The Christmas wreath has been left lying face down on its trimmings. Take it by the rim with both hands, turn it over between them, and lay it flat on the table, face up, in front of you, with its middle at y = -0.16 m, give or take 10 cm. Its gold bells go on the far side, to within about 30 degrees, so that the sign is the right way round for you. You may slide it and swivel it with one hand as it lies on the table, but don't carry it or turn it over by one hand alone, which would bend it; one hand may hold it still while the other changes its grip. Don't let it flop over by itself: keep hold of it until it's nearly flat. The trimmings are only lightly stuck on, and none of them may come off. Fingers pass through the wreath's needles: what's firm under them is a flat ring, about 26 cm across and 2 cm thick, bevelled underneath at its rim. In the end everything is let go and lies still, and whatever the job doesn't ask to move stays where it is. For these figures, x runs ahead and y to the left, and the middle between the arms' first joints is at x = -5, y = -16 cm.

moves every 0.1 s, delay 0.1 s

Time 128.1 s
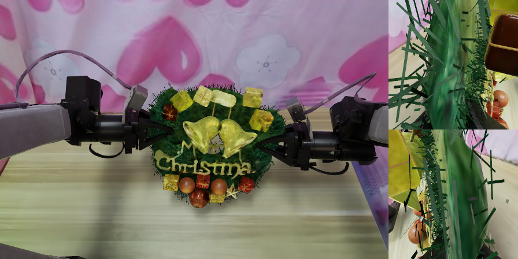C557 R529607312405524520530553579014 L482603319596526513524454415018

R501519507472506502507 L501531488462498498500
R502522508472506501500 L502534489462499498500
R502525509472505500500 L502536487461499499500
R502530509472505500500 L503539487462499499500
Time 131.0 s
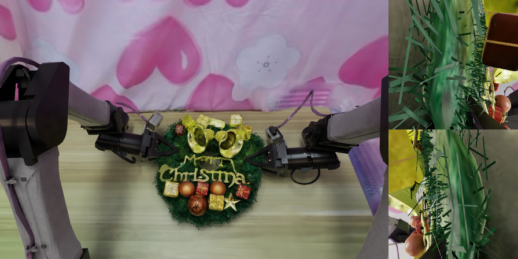C557 R528637314405529508529595506015 L481637322595531494530406482018

R501501501 L503498491495501499500
L503498493496500500500
L503498496497500500500
L503498497
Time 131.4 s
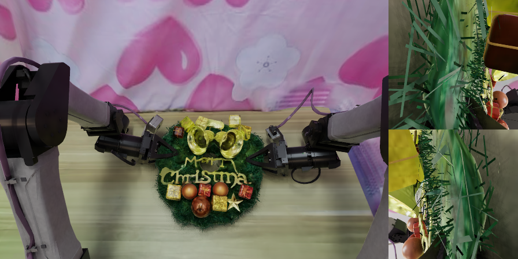C557 R529637314405530508531595507015 L481637320595531492529406485018

L502498499
L502498499
L502498500
L502498500
L502498500
L502498500
L502498500
L502498500
L502498501
L502498501
R500497500500500493533 L501496501501500508531
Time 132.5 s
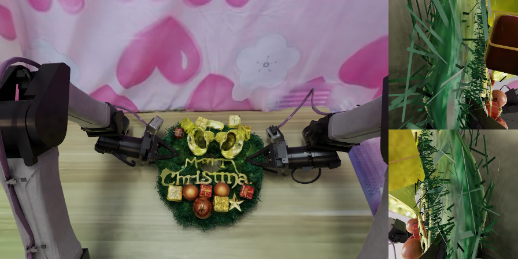C557 R529637314405530508531595507015 L481637319595530492529405486017

R501494500499500484533 L500493501502501516531
R503497499499500477519 L495495507505500524518
R507501498499500472500 L485499522512498528500
R514503497496502472500 L476504528513496529500
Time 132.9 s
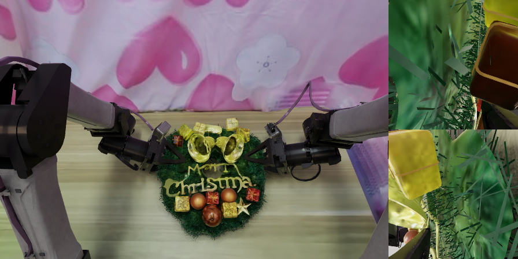C557 R529637315410543507543590509047 L485635313589542484541409491048

R519506495494503471500 L470508528513496530500
R527502491494506478500 L462505527512493523500
R533499486495508486500 L456499525512490515500
R535481482495510492500 L455479522511487509500
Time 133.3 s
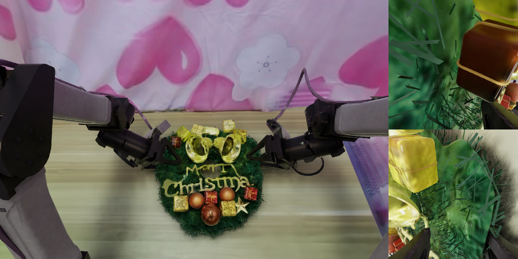C557 R533638316423563508563577508047 L480637313577562485561422488048

R536464480495512496500 L453461521510486506500
R528443480496511498500 L460443520511487505500
R519432479497509499500 L465433518511488504500
R509451480495506500500 L474451518510491504500
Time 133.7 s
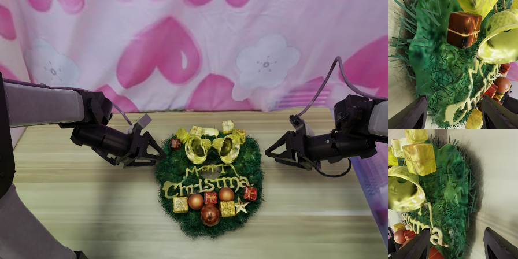C557 R544627314427567517568574500047 L471626313576565493565424495048

R504472484494504500500 L479471519509493504500
R501491485492502501500 L483490518507495504500
R501498487493502501500 L483497520508495504500
R501498490495502500500 L483497523509495504500
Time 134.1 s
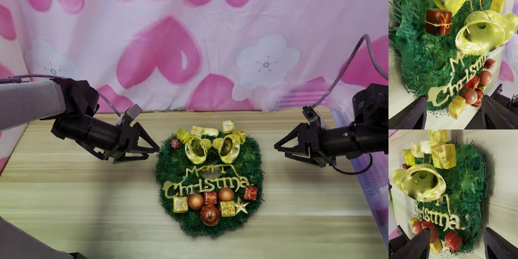C557 R546618312428567519568574498047 L469617312576565496565424497048

R501498492496502500500 L483497524510495504500
R501498493496502500500 L485497523510496504500
R501497494 L490497519509498503500
R501497496 L495498513507499502500
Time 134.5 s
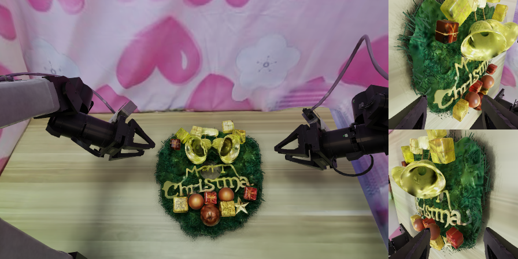C557 R545618310428567517567574495047 L466617315574567501567426496048

R500498498 L498499507504500501500
L499499503
L499498501
hold
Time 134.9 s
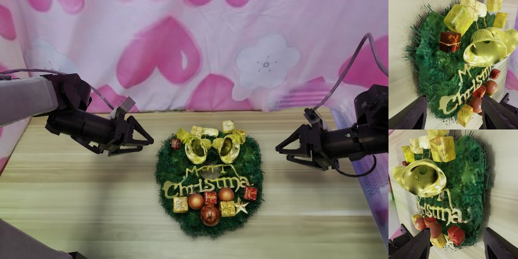C557 R546617310428567517567574494047 L465617317573568504568427494048

hold
hold
hold
hold
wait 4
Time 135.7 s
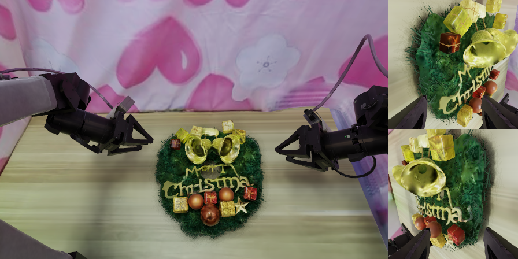C557 R546617310428567517567574493047 L465616318573568504568427493048

hold
hold
hold
hold
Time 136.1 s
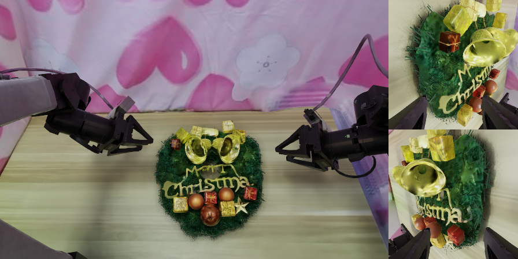C557 R546617310428567517567574494047 L465616317573568504568427493048

hold
hold
hold
hold
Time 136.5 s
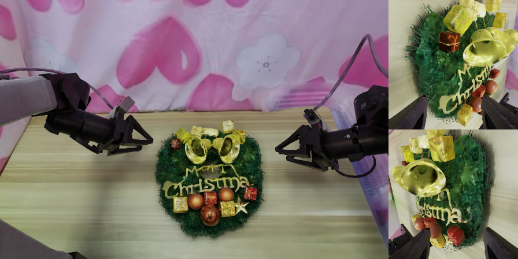C557 R546617310428567517568574494047 L465616317573568504568427493048

done
